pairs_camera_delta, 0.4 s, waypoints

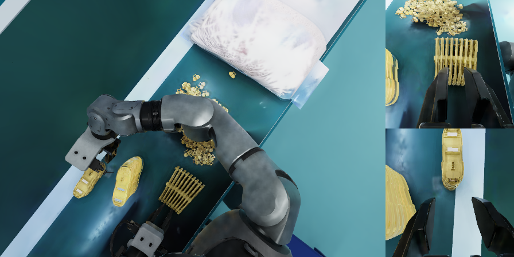R -224 63 688, -31 56 77, -83 -55 6, 42. L -63 195 668, 48 -64 60, 83 55 -8, 17. Camera 759, 0 -13 -99

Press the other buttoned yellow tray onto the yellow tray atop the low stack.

R: position x=+14 y=-19 z=-2 rotation rx=-2.5 ry=-1.6 rz=+0.0 grip=+1 | L: position x=+0 y=+0 z=+0 rotation rx=+0.0 ry=+0.0 rz=-0.1 grip=+1
